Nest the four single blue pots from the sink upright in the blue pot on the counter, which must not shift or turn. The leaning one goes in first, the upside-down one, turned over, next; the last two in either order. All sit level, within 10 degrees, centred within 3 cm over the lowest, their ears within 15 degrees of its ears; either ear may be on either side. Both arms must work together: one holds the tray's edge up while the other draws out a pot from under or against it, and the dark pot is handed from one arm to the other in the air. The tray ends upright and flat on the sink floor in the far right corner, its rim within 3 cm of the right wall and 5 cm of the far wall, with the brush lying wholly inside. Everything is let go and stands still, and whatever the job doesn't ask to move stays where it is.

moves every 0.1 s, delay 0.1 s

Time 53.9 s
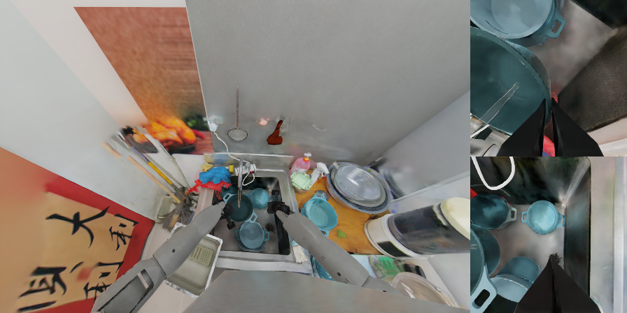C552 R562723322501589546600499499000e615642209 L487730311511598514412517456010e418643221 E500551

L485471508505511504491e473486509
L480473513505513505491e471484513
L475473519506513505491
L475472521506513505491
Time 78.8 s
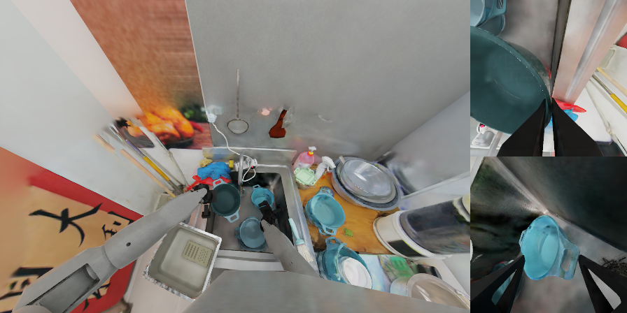C551 R557739327526566570554550432089e576652200 L462692323501597525400502496009e388623231 E500551

R494491495499493496500
R495486498498489494496
R497484499497486492500
R497486502497484491488
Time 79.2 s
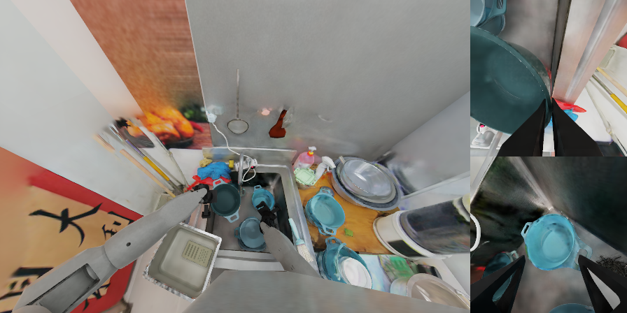C551 R553735326521567572566545439087e580651198 L462692323501597525400502496009e388623231 E500551

R498488504497484491491
R496492505496484491487
R496492508497484491492
R496492510498484491487
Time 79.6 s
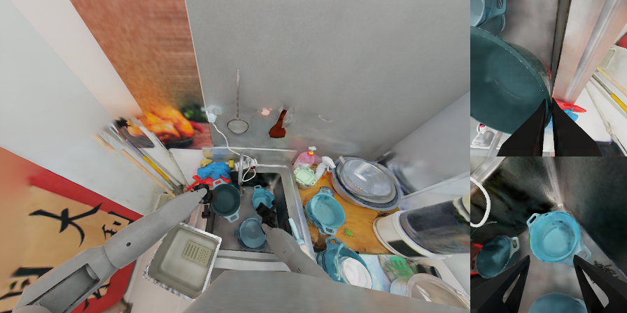C551 R550732325512569572583532455069e590649199 L462692323501597525400502496009e388623231 E500551

R497493509498484490492
R496494508497483490487
R496494508497483491492
R497494509497484491487
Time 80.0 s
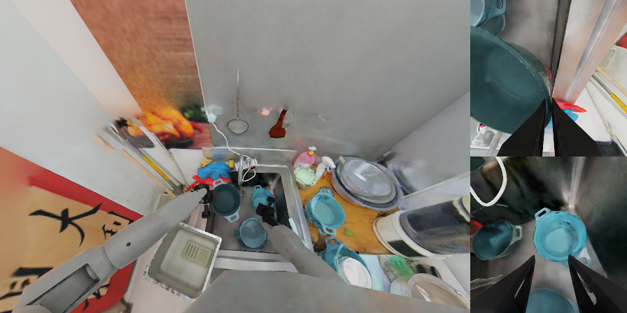C551 R546730327504571570595519475052e597648205 L462692323501597525400502496009e388623231 E500551

R497496510498484490492
R495500510498483490494
R495504510497483491500
R497508511497484491500
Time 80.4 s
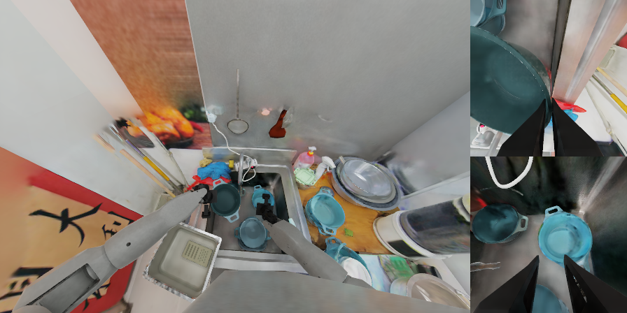C551 R542729329496574567600507499041e603646212 L462692323501597525400502496009e388623231 E500551

R499512512498484490500
R498514512498484490500
R497513511497484491500
R497512513497484491500
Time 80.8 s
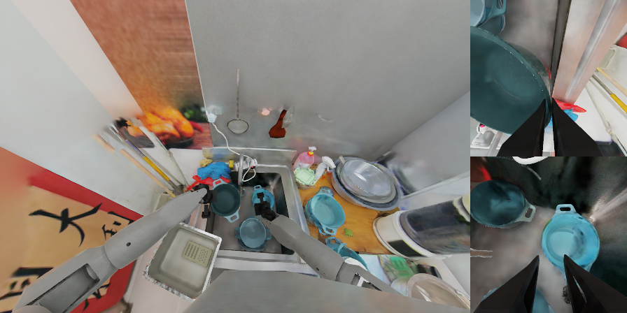C551 R539735330490578561597495523040e606645221 L462692323501597525400502496009e388623231 E500551

R499510513498486491500
R502506512499491494500
R500505510500493495500
R500507507499492495500
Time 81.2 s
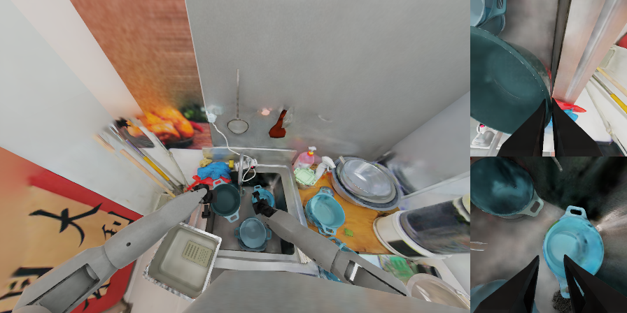C551 R537738333487581557591487540040e607643229 L462692323501597525400502496009e388623231 E500551

R498509504498492495500
R499505506499494496500
R500503509500494496495
R499505508500493496495
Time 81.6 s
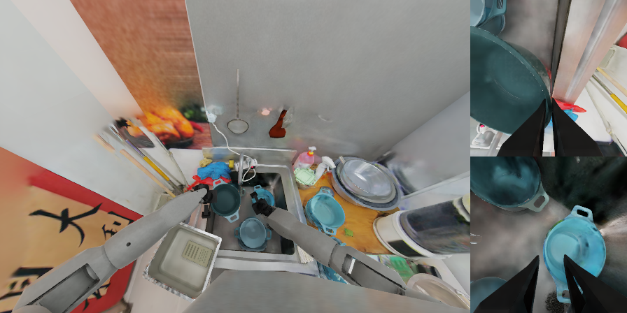C551 R537741334486584553585483550039e607642234 L462692323501597525400502496009e388623231 E500551

R498505506499494497500
R501502505
R500500505
R500500503
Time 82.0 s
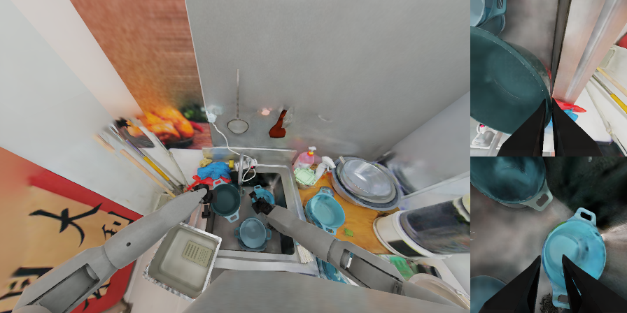C551 R537743335485585551581481556035e607641237 L462692323501597525400502496009e388623231 E500551

hold
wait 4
R498510501499501502500
R497520501498502504500
R496526501497503504500
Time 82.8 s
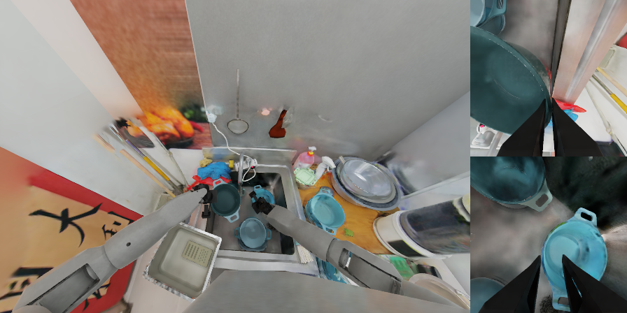C551 R537745335484585551581482556035e605642238 L462692323501597525400502496009e388623231 E500551

R495525501497503503500
R494518502498502503500
R495514504
R497512504
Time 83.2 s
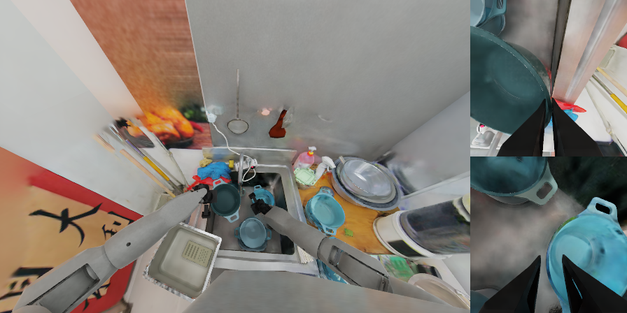C551 R535753335482586548583487554035e599644240 L462692323501597525400502496009e388623231 E500551

R499511504
R496509502
R496507501
R497507501
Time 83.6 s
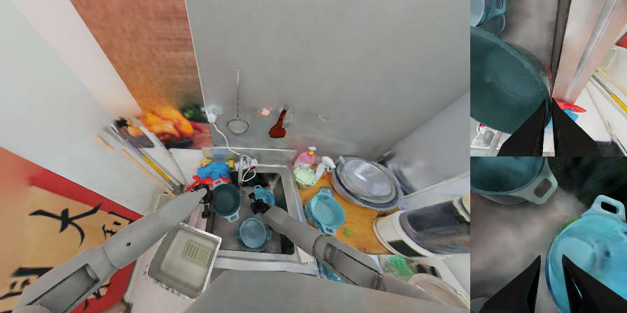C551 R534756337482586548584488553035e595644241 L462692323501597525400502496009e388623231 E500551

R498507502
R499508502
R498506502500500501490
R498504501500500501490
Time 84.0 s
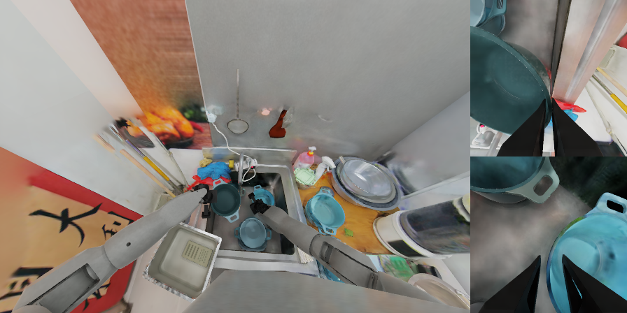C551 R534759337482586548584488553033e593645242 L462692323501597525400502496009e388623231 E500551

R499502501500500501484
R500502500500500500490
R500502500500500500495
hold
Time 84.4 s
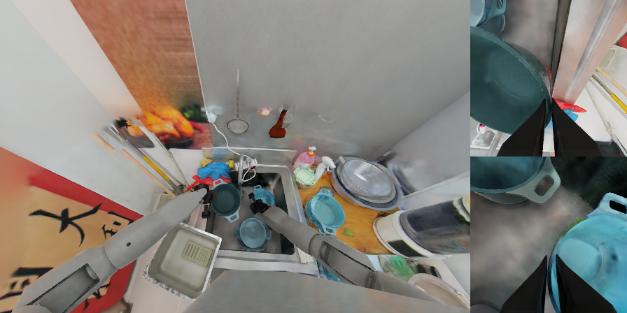C551 R534759338481586548584488553014e592645243 L462692323501597525400502496009e388623231 E500551

hold
hold
R500501500500500500492
R500501500500500500492
hold
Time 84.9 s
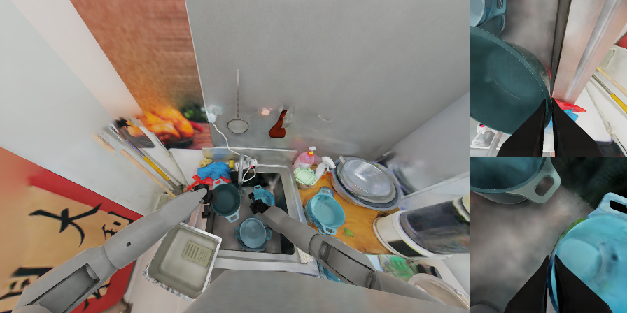C551 R534759338482586548584488553008e592645243 L462692323501597525400502496009e388623231 E500551

R500502499
R500502499
hold
R500502499500500500493
R500502499500500500493
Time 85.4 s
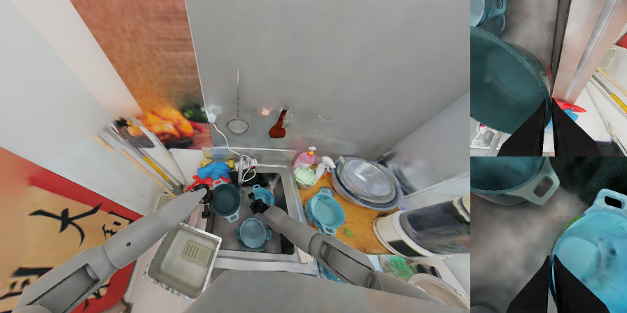C551 R534759338482585549584488553007e592645243 L462692323501597525400502496009e388623231 E500551

R500502499500500500494
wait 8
R500493500
R501484499
R501475499
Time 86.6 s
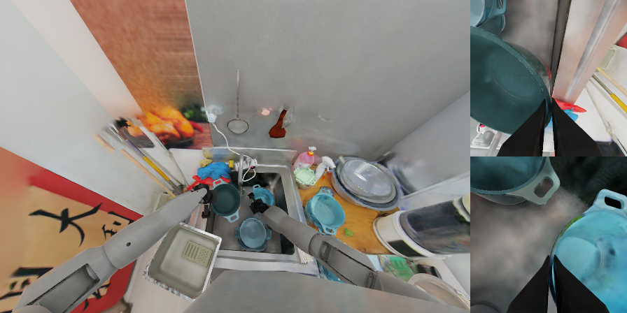C551 R533758338482586548584488554006e593644242 L462692323501597525400502496009e388623231 E500551

R505472500
R508464504501502499494
R508457505502503499494
R506451505503504499494
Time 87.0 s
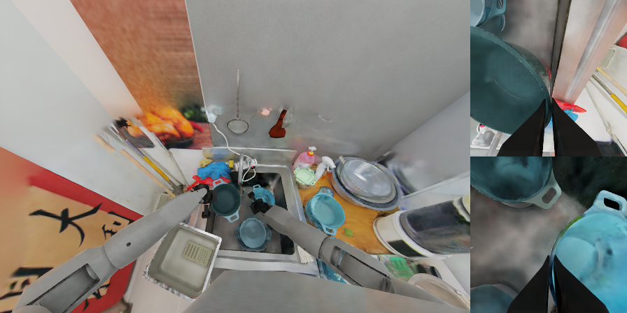C551 R533747335481587546584490553006e601643239 L462692323501597525400502496009e388623231 E500551

R505450502502504499494
R504447499501506499494
R505445497502507498494
R506443497502508498494
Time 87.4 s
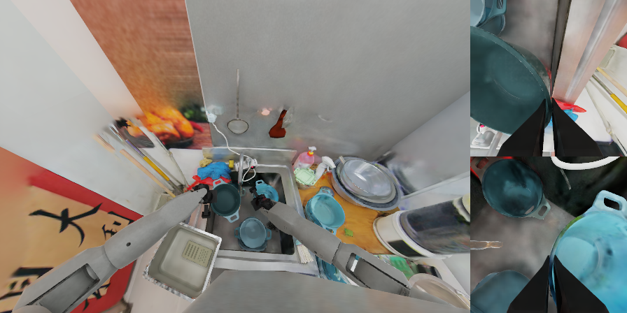C551 R534727335486587548587488547006e609641234 L462692323501597525400502496009e388623231 E500551

R506444495501508499494e516496489
R513446494501509499494e518494490
R521446497502510498494
R532449497503511498494
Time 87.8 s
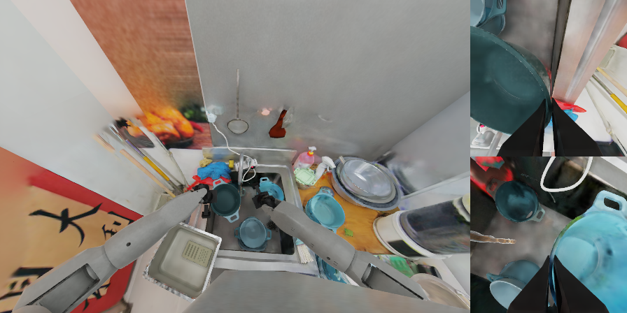C551 R536706332493587548592488537006e615640228 L462692323501597525400502496009e388623231 E500551

R534455491502511499494e519494480
R537462484500511499494e523491480
R543462487501511498494
R544467493502511498494
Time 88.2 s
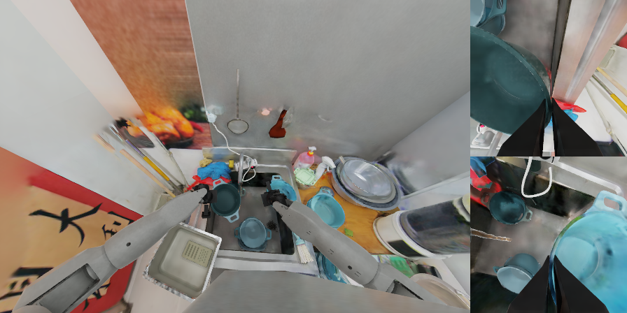C551 R549689327500587549597487522006e621638220 L462692323501597525400502496009e388623231 E500551

R539475492502509498494
R532483490500507499494e500502472
R533486490500507499494
R536488490501508499494
